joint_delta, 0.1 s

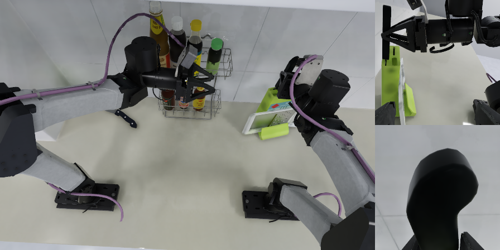R joints -7 56 35 5 -9 1, 354 -325 276, 97 5 -25, 3 -100 -5, 26. L joints -39 89 59 24 53 -9, 253 -66 327, -3 -100 -6, -97 2 22, 55. Camera -110 -12 716, 51 0 -86, 4 -100 3

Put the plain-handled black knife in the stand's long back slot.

R501505482530506502474 L500500500500500500501
